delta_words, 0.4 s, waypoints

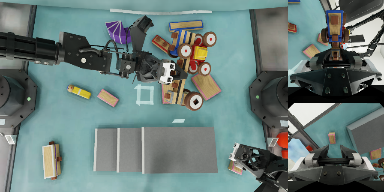R 302 578 -65, 1 100 1, -88 1 47, 45. L 102 503 168, 92 39 -2, 35 -85 -39, 31. Camera 668, 1 98 21, 100 -1 0

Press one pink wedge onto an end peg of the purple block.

R right 20 down 32 ccw 3 open 1 L right 3 up 41 away 29 tipnear 1 ccw 10 tipleft 12 close 31
